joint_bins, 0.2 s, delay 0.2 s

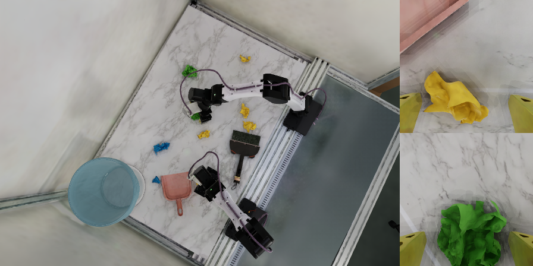R joints 28 128 92 -29 -14 -30, 438 -39 15, 24 37 -90, 82 -57 -2, 81. L joints -18 82 36 -31 -5 -19, 242 230 14, 24 -1 -97, 0 -100 1, 81. Camera 282 197 1344, 7 -12 -99, -87 -49 0

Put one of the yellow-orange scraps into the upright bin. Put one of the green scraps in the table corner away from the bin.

128 128 128 128 128 128 209 127 126 126 131 128 127 207
